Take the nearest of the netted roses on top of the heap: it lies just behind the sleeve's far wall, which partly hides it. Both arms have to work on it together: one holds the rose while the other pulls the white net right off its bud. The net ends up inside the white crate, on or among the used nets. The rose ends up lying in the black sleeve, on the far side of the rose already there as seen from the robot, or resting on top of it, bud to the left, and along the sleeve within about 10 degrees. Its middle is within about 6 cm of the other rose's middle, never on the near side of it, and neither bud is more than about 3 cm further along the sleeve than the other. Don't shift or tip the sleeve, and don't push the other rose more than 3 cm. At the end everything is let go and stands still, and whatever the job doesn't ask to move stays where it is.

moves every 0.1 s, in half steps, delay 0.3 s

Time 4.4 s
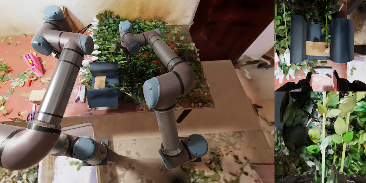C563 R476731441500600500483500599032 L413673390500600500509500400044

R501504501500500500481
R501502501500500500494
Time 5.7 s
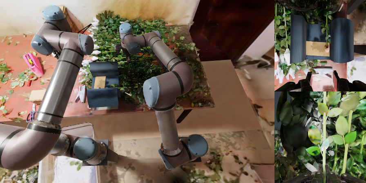C563 R476733441499600499483500599006 L413673390500600500509500400044

R499328501503514500495
R497308500501510501495
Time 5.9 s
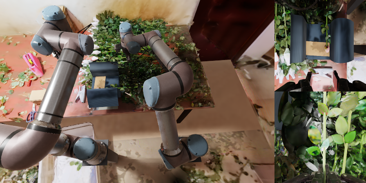C563 R476731441500600499484501599006 L413673390500600500509500400044

R497300497501508501495
R502306467
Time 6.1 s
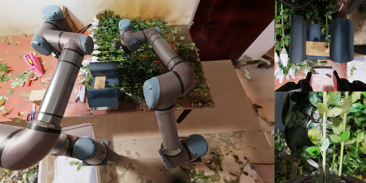C563 R476725441500600499487501599006 L413673390500600500509500400044

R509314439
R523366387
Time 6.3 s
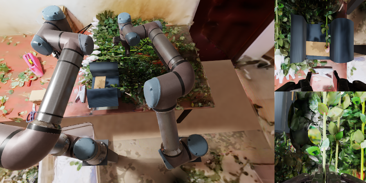C563 R476714442500600499490501599004 L413673390500600500509500400044

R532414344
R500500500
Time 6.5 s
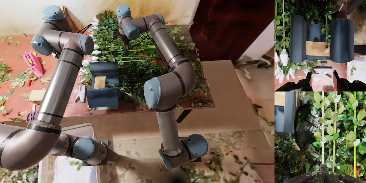C563 R477703441500600499491501600000 L413673390500600500509500400044

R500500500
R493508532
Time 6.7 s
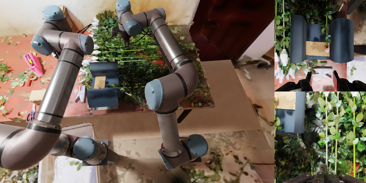C563 R478694436500600499491501600000 L413673390500600500509500400044

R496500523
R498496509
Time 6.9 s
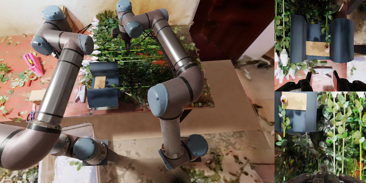C563 R479692430500600499492501600000 L413673390500600500509500400044

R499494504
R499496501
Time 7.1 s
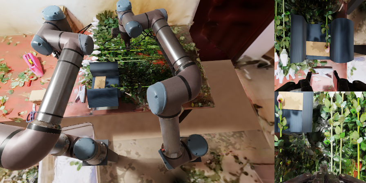C563 R478693433500600499492501600000 L413673390500600500509500400044

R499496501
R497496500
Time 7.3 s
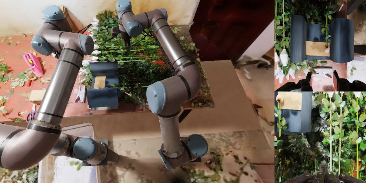C563 R478693433500600499492501600000 L413673390500600500509500400044

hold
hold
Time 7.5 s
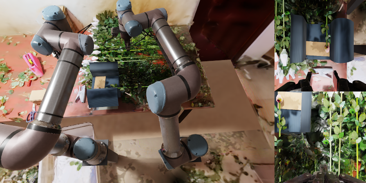C563 R478692434500600499492501600000 L413673390500600500509500400044

hold
hold
hold
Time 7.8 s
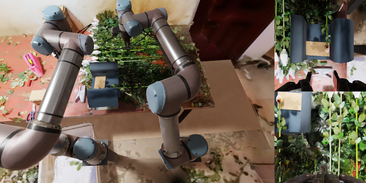C563 R478692434500600500491500600000 L413673390500600500509500400044

hold
R499512501
R499522504
R495554512499500499514
R494584519499498499510
R489622528499498499521
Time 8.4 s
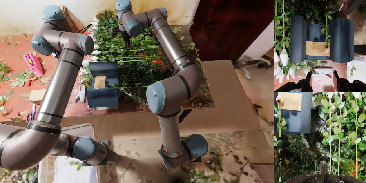C563 R478692434500600500491500600000 L413673390500600500509500400044

R487652536499498499521
R485658538500498500517
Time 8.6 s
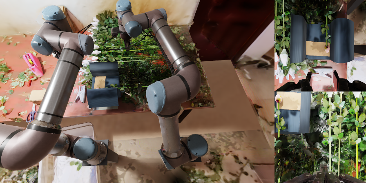C563 R478694434500600499491501600000 L413673390500600500509500400044

R487656536500498500518
R489628528500498500512
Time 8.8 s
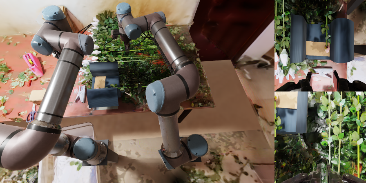C563 R477701436500600499491501600012 L413673390500600500509500400044

R491600522500498500510
R495566514
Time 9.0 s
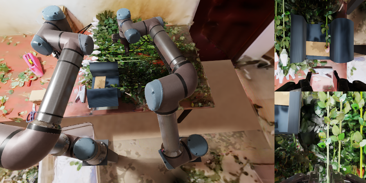C563 R476710438500600499491501600021 L413673390500600500509500400044

R498540509
R499522504
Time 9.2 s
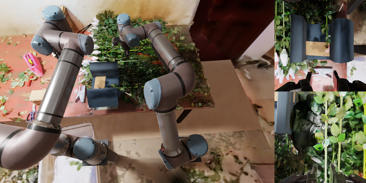C563 R475718440500600499490501600029 L413673390500600500509500400044

R501512501
R500506500
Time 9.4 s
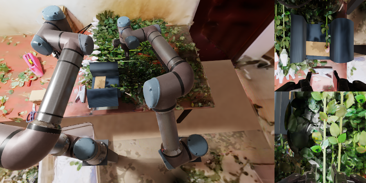C563 R475723441500600499490501600032 L413673390500600500509500400044

hold
hold
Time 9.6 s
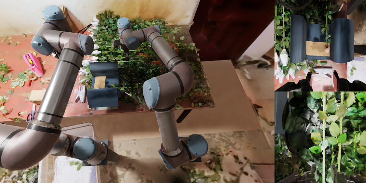C563 R475725441500600499490501599032 L413673390500600500509500400044

hold
hold
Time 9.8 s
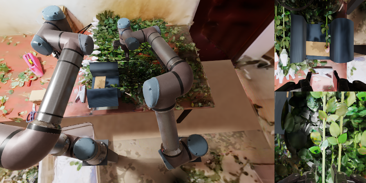C563 R475725441500600499490501599032 L413673390500600500509500400044

hold
hold
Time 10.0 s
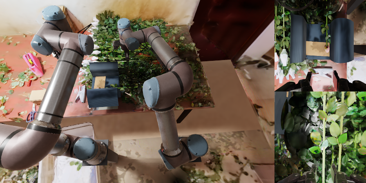C563 R475726441500600499490501599032 L413673390500600500509500400044

hold
hold
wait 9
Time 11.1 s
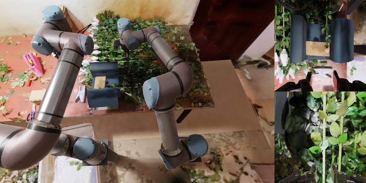C563 R475725441500600499490501599032 L413673390500600500509500400044

R501510501
R500518503
R500534503503500500500
R500550503
R501554501
R500554500
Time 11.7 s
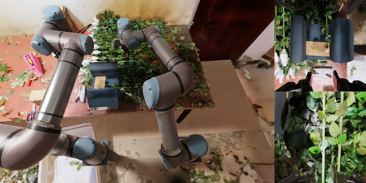C563 R475725442500600500490500599032 L413673390500600500509500400044

R501544499499500499468
R501534499499500499468
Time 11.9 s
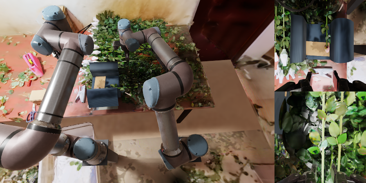C563 R475727442500600500490500599032 L413673390500600500509500400044

R501524499499500499468
R500518497
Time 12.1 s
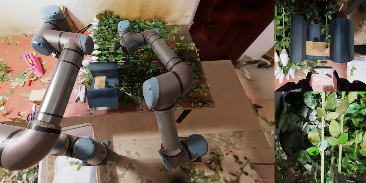C563 R475730442500600501490499599032 L413673390500600500509500400044

R500514497499500499481
R500512497499500499495
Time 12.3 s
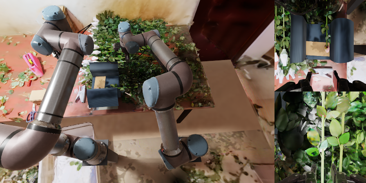C563 R475732442500600501490499599025 L413673390500600500509500400044

R500510497499500499495
R500508497499500499495
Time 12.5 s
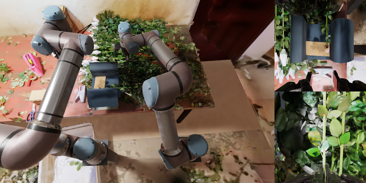C563 R475732442500600501490499599006 L413673390500600500509500400044

R500508497
R500506497
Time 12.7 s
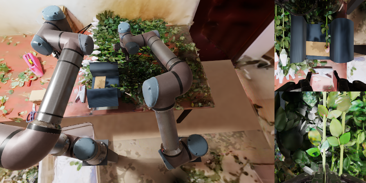C563 R475732442500600501490499599006 L413673390500600500509500400044

R500504497
R500504497
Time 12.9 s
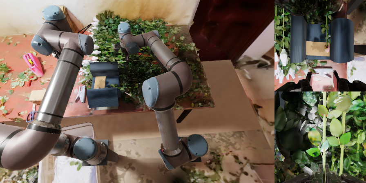C563 R475733442500600501490499599006 L413673390500600500509500400044

R501504499
R501492499
R501478499
R501442499499502501495
R501406499
R499360501
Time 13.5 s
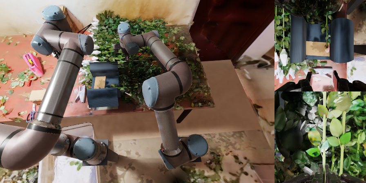C563 R475733442501600501490499599006 L413673390500600500509500400044

R500324503
R501306501
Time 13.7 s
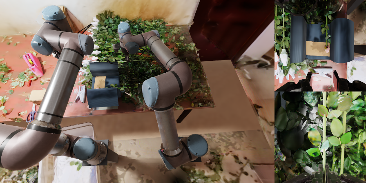C563 R475732442501600500490500600006 L413673390500600500509500400044

R503298500
R511306470
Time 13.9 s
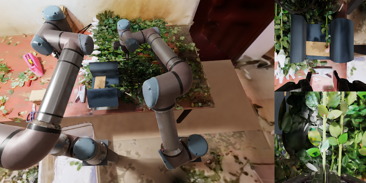C563 R474725442501600500490500600006 L413673390500600500509500400044

R519316437
R532368386
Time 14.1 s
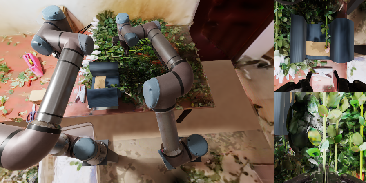C563 R474714442501600500491500600006 L413673390500600500509500400044

R539416342
R546464310
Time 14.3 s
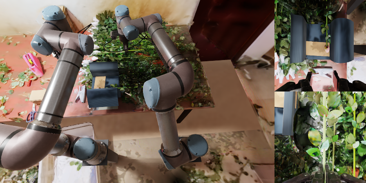C563 R475703441500600500491500600006 L413673390500600500509500400044

R549498292
R547514300
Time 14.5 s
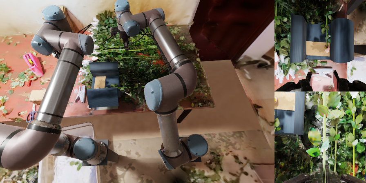C563 R476694436500600500491500600006 L413673390500600500509500400044

R545522315
R535518352
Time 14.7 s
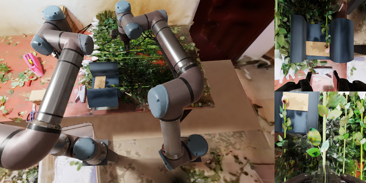C563 R479691425500600500491500600006 L413673390500600500509500400044

R528514388
R519508428
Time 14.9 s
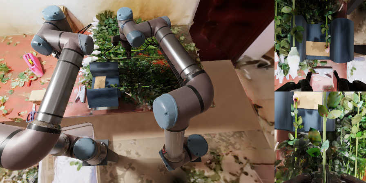C563 R482692413500600500491500600006 L413673390500600500509500400044

R512502457
R507498477
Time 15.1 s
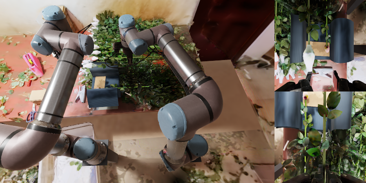C563 R484694403500600500491500600006 L413673390500600500509500400044

R502496489
R502494494
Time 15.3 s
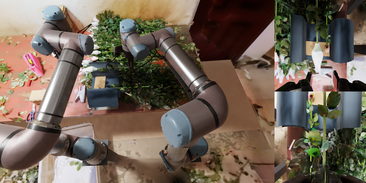C563 R485695398500600500491500600006 L413673390500600500509500400044

R500494497
R501494499
